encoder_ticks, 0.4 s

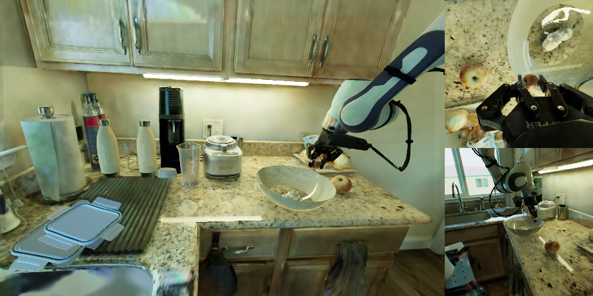R joints 13 12 -9 -137 -1 164 30, 565 29 150, 24 -3 -97, 42 90 8, 36. Camera 89 679 439, 86 -39 -32, -40 -92 5
2195,2184,1942,490,2037,3911,2393,36

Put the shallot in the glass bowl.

2345,2187,1914,425,1820,3952,2620,0
